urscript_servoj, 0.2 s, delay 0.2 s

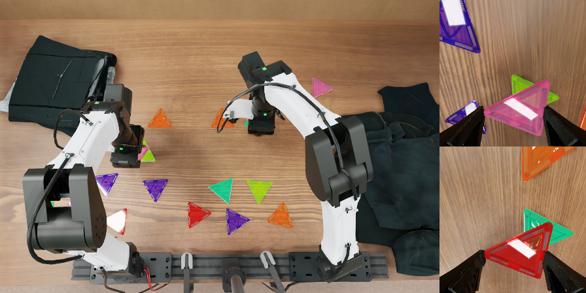R joints 24 125 97 -63 0 -63, 380 -88 48, -2 -2 -100, 100 -6 -2, 62. L joints 1 101 63 -55 0 -87, 290 256 50, -4 0 -100, 100 -4 -4, 62. Camera 26 28 899, 32 0 -95, -1 -100 0
servoj([0.4179, 2.1862, 1.7001, -1.1032, -0.0001, -1.1054]) # right
rq_move(83) # right
servoj([0.0090, 1.7653, 1.1061, -0.9583, -0.0072, -1.5098]) # left
rq_move(83) # left

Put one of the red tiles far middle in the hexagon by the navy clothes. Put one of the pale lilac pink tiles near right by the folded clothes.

servoj([0.2993, 2.2568, 1.8296, -1.1426, -0.0015, -1.2832]) # right
rq_move(100) # right
servoj([-0.1348, 1.8277, 1.1880, -0.9520, 0.0040, -1.7044]) # left
rq_move(98) # left
